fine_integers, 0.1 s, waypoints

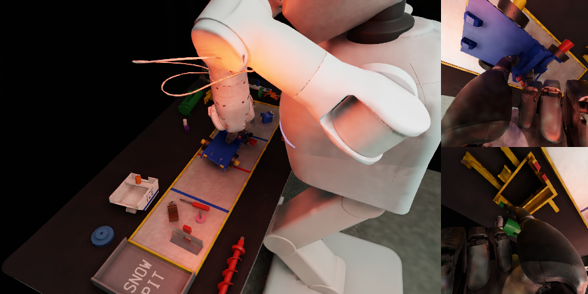R 553 -394 72, -6 -24 -97, -98 18 2, 22, tips -51 -78 196, -48 -108 196, -28 -77 96, -8 -81 90, 9 -89 81. L 341 -45 99, 56 -13 -82, -25 -97 -2, 25, tips -52 76 194, -50 110 195, -29 79 95, -10 81 92, 9 87 82. Camera 94 682 765, 27 -68 -68, -93 -36 0
55314,-39403,7233,18817,-22461,2107,2158,-5061,-7788,19554,-4831,-10799,19643,-2804,-7659,9629,-798,-8123,8951,946,-8855,8063,34119,-4498,9867,29167,-3845,9205,2504,-5213,7579,19447,-5048,10971,19454,-2872,7862,9519,-983,8109,9157,866,8748,8166

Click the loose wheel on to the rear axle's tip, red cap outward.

55596,-39609,7227,19626,-21880,2660,2059,-5062,-7786,19555,-4831,-10800,19644,-2806,-7662,9626,-798,-8123,8951,946,-8855,8063,34102,-4555,9873,29165,-3835,9200,0,-5185,7572,19457,-5046,10966,19452,-2872,7862,9518,-979,8102,9165,862,8753,8160
